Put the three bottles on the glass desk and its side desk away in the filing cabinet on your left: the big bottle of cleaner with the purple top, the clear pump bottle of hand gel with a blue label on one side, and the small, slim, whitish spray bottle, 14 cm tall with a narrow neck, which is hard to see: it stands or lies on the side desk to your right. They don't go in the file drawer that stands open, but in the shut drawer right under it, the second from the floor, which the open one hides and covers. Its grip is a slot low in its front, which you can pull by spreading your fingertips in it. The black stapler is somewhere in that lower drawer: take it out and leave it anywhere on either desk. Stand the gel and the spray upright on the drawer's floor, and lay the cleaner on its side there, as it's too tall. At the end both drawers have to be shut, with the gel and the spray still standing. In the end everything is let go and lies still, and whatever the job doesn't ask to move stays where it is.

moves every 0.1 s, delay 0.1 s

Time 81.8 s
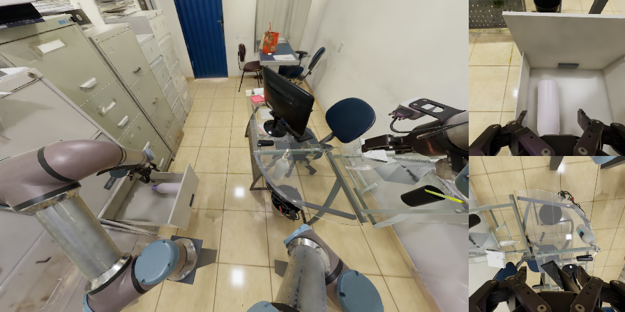C554 R609588317508588547401501515087 L344718365534594499496500400087

L521423499
L521424499
L518437499
L515451499
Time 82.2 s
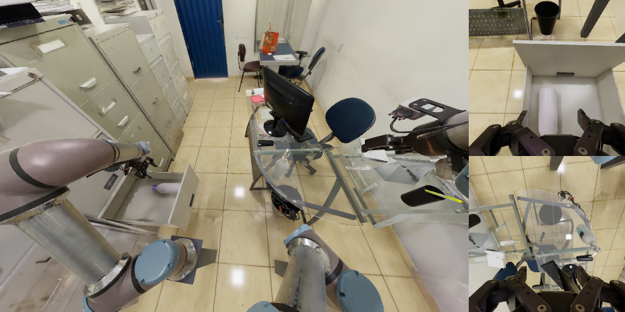C554 R609588317508588547401501515087 L348700365534594499496500400087

L510468499
L507481499
L504490500
L503495500
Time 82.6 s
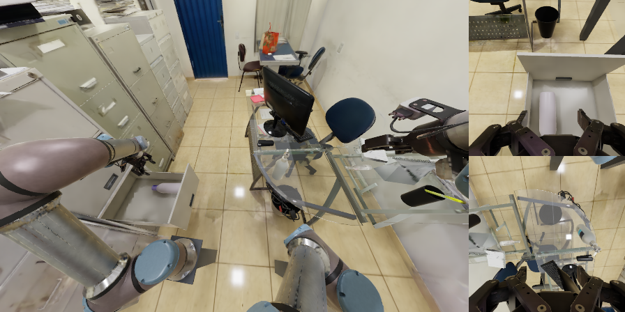C554 R609588317508588547401501515087 L351690365534594499496500400087

L502498500
hold
hold
hold
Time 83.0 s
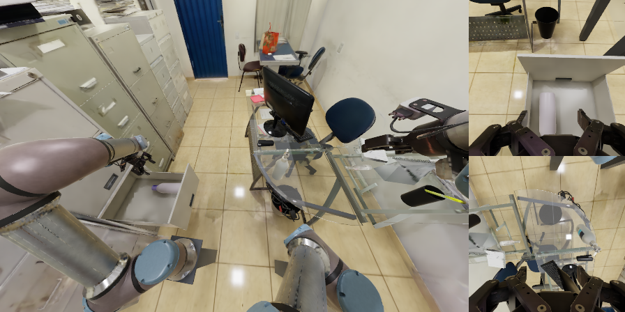C554 R609588317508588547401501515087 L351689365534594499496500400087

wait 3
L504499503501502500500
L515496512503507501500
L533491526506516502500
L557484543511527504500
L583477557515538505500
L611470568520549506500
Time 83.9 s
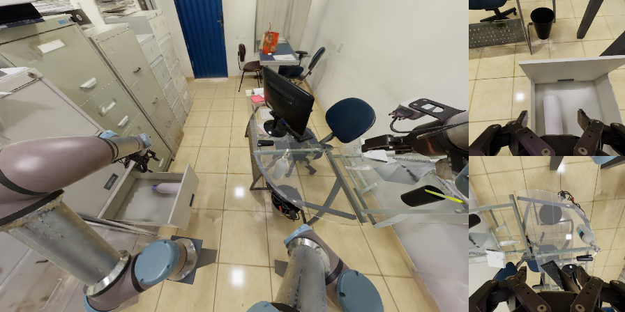C554 R609588317508588547401501515087 L358688370533595499484504401087

L594475555517541504500
L616470557519548504500
L639465555522555504500
L615471542518545504500
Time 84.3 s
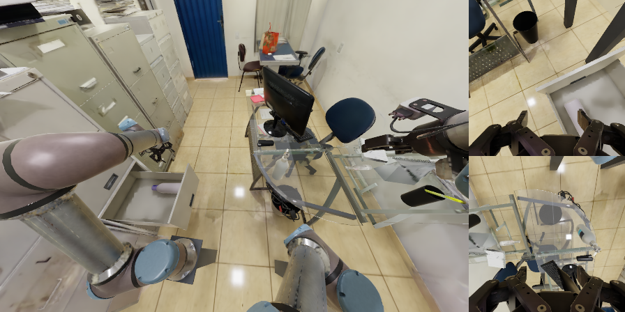C554 R609588317508588547401501515087 L383681385529596502449517416087

L643464540522554504500
L608473526517540503500
L638465522521550502500
L606473514516538502500
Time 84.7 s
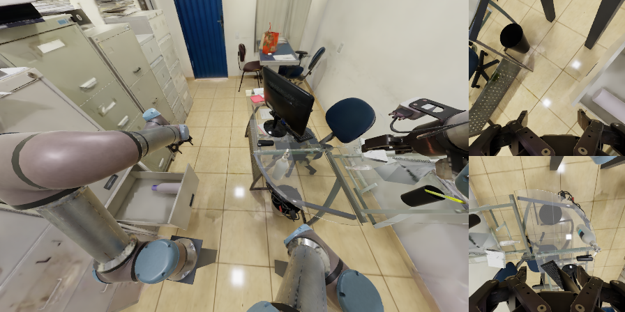C554 R609588317508588547401501515087 L414673395527596506419526447087

L640464507521550501500
L608472502517539501500
L642463491522550501500
L610471490517539500500
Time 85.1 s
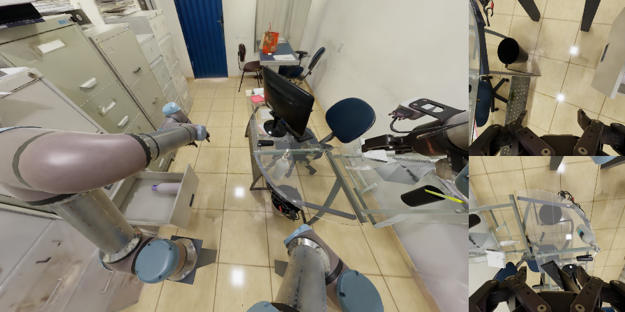C554 R609588317508588547401501515087 L443666398529595510406530484087

L641462477522550500500
L608470479517538500500
L635462463521548499500
L603471468516537499500
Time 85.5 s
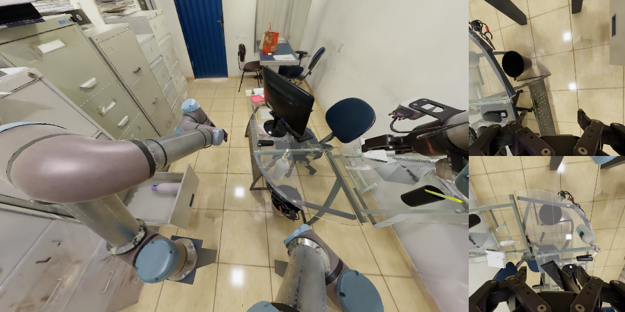C554 R609588317508588547401501515087 L474658395533593514407530524087

L626463451520546498500
L595472460516535498500
L614464442520543497500
L586473454515533497500
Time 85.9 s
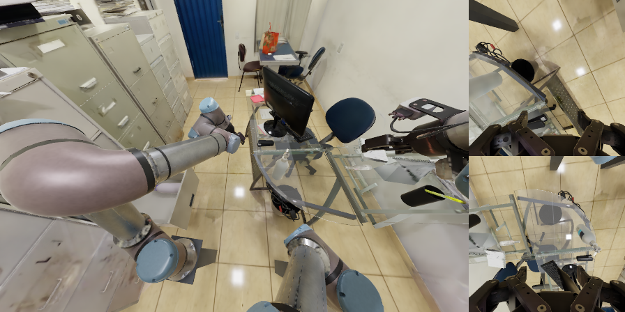C554 R609588317508588547401501515087 L501650385539591515422524558087

L600467437519540496500
L606463425520543495500
L585470437517535496500
L584468430517536496500
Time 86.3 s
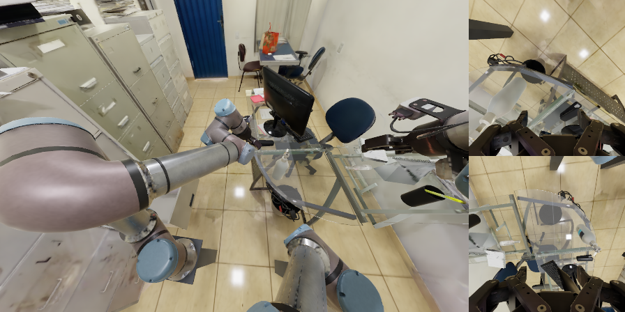C554 R609588317508588547401501515087 L525643371547587514446516582087

L575470430516534495500
L567473434515531495500
L552478445512525496500
L535485463508517497500
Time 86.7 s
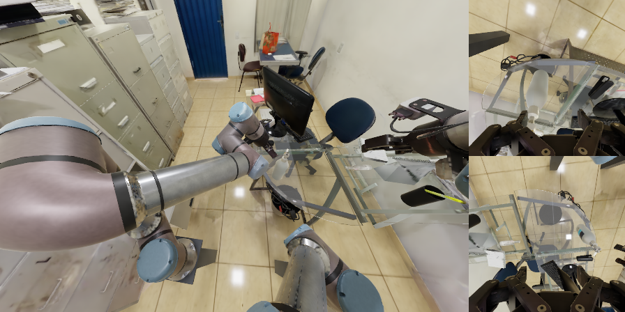C554 R609588317508588547401501515087 L544636355554584511472505596087

L520491478505510498500
L510495489503505499500
L505497495
L502498498
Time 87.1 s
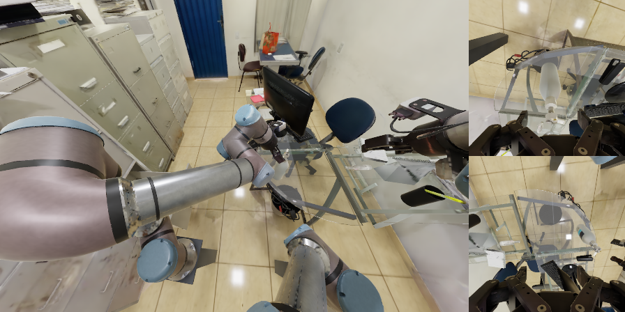C554 R609588317508588547401501515087 L551633348556582509482501598087

hold
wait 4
L501504502
L503508503
L506513504
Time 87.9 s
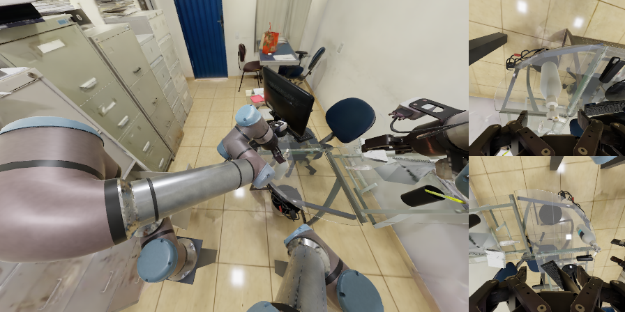C554 R609588317508588547401501515087 L551632348557582510483500599087

L508517504
L510519503
L511520503
L513521502
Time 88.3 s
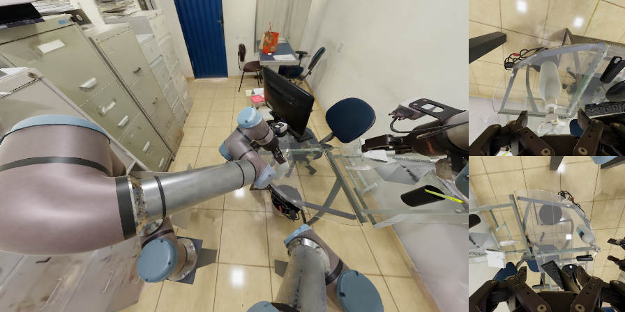C554 R609588317508588547401501515087 L553635349557582510483500599087

L513521502
L513521502
L513521502
L513519502
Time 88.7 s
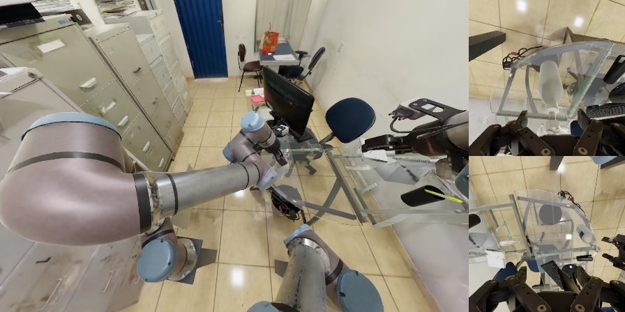C554 R609588317508588547401501515087 L556640349557582510483500599087

L512518502
L511514502
L509512502
L507509502
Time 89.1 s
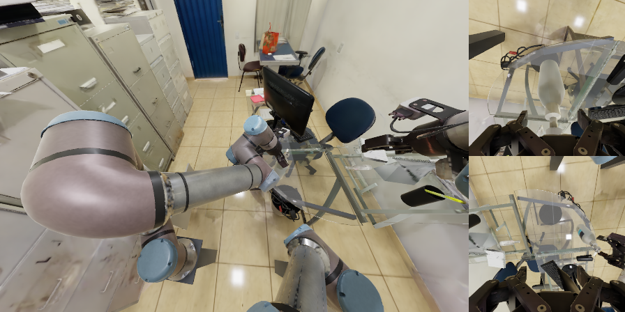C554 R609588317508588547401501515087 L558644350557582510483500599087

L506507501
L504505501500500500460
L503503501500500500460
L502502500500500500460
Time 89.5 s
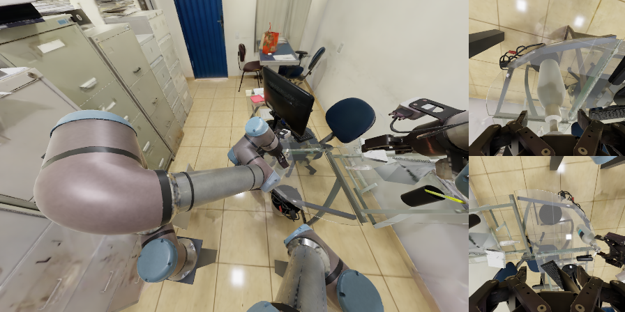C554 R609588317508588547401501515087 L559646350557582510483500599087

L502501500
L501501500500500500460
L501501500500500500460
L501500501500500500460
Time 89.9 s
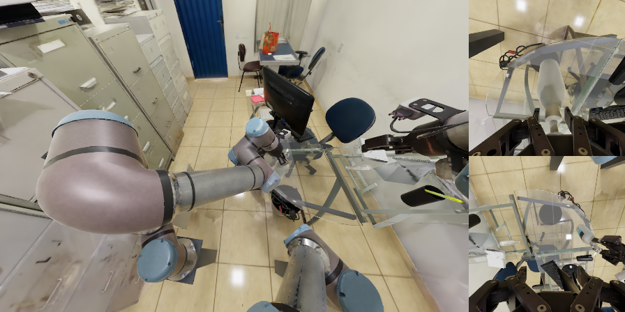C554 R609588317508588547401501515087 L560647350557582510483500599047

L501500501500500500460
L500500500500500500466
L500500500500500500471
L499500500500500500471
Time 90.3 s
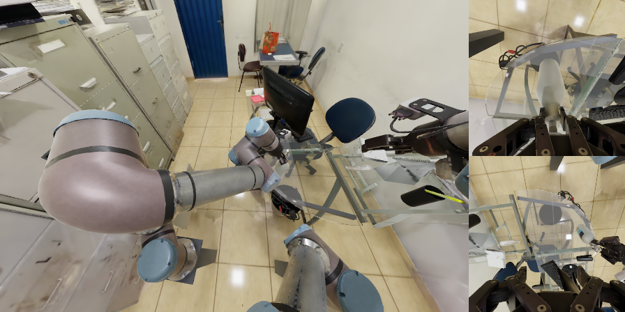C554 R609588317508588547401501515087 L560647350557582510483500599028

L499500500500500500471
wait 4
L500495500
L500489500
L499473499
L499457499
L493440494
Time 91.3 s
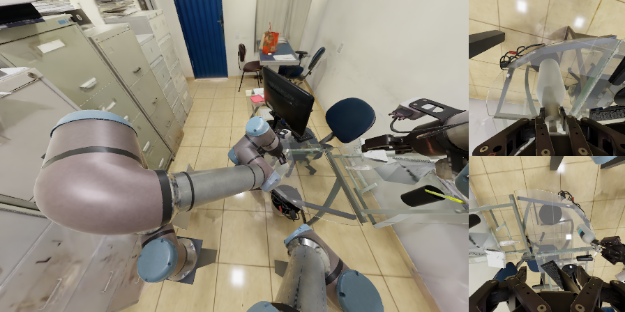C554 R609588317508588547401501515087 L560645350556582510483500599028

L486430489
L476426480
L468426473
L462427468
